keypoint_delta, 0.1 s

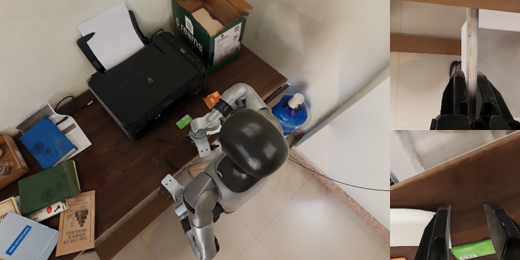R 12 860 343, -2 100 7, -94 0 -33, 33. L -79 961 162, -25 89 39, 72 -9 69, 6. Camera 896, 0 91 42, 100 0 0

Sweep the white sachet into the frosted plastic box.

R524504572493491537497490559 L500500500495500496505499505
